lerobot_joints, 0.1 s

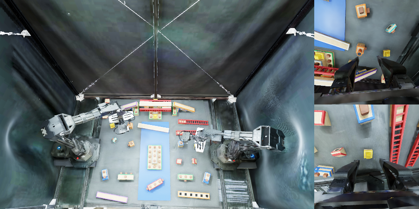R joints -17 -20 56 1 52 -7, 54 -282 65, 0 1 -100, 99 -16 0, 55. L joints 35 -3 28 -3 65 110, 180 206 113, -4 -3 -100, -27 96 -2, 53. Camera -248 -11 1233, 45 0 -89, 1 -100 1
{"right_j1.pos": -17.1, "right_j2.pos": -19.5, "right_j3.pos": 55.8, "right_j4.pos": 0.7, "right_j5.pos": 52.4, "right_j6.pos": -7.2, "right_grip.pos": 81, "left_j1.pos": 35.0, "left_j2.pos": -3.0, "left_j3.pos": 27.6, "left_j4.pos": -2.8, "left_j5.pos": 64.9, "left_j6.pos": 110.0, "left_grip.pos": 79}

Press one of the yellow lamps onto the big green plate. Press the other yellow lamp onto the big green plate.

{"right_j1.pos": -17.2, "right_j2.pos": -19.9, "right_j3.pos": 56.4, "right_j4.pos": 0.7, "right_j5.pos": 52.6, "right_j6.pos": -7.4, "right_grip.pos": 80, "left_j1.pos": 43.9, "left_j2.pos": -9.9, "left_j3.pos": 38.7, "left_j4.pos": -0.3, "left_j5.pos": 60.7, "left_j6.pos": 114.0, "left_grip.pos": 80}
